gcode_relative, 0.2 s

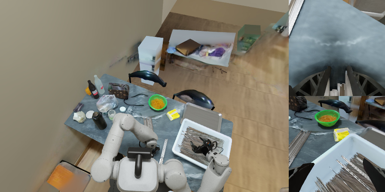R 255 -403 275, 75 32 -58, 37 -93 -3, 82. L 189 -77 14, -21 -2 -98, -14 99 1, 30. Camera -113 -37 1370, 56 3 -83, 5 -100 0

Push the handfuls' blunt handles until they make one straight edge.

T2 G91 G1 X10.5 Y1.6 Z0.5 A0.0 B0.0 C0.0 S30.3
